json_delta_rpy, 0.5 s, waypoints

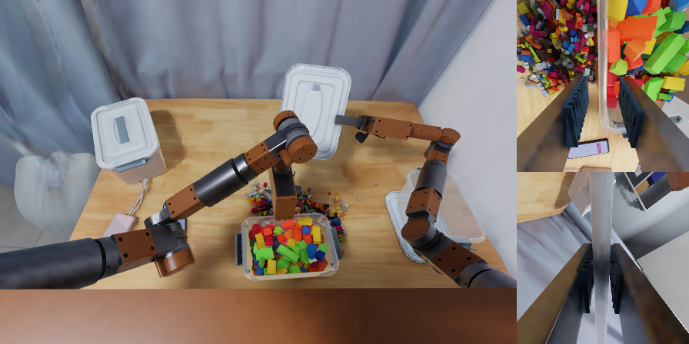R 576 -228 296, 22 98 0, -75 16 64, 11. L 363 -54 176, -10 -1 -99, -99 -7 10, 25. Base. Camera 64 -2 783, 57 0 -83, 0 -100 0

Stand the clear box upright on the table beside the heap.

{"right": {"rotation": {"roll": 0.0, "pitch": 0.1, "yaw": 0.0}, "grip": 0.00}, "left": {"position": {"x": -6.6, "y": -0.4, "z": -49.8}, "rotation": {"roll": -0.2, "pitch": 0.0, "yaw": -0.3}, "grip": 0.30}}
